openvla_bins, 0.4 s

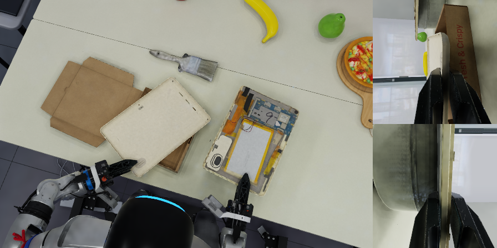R 146 134 840, 23 -94 26, 0 -27 -96, 9. L -137 103 875, 91 -32 25, -11 40 91, 6. Camera 924, 0 -27 -96

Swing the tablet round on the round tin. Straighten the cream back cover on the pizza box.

128 127 127 129 128 128 0 128 127 128 128 128 128 0
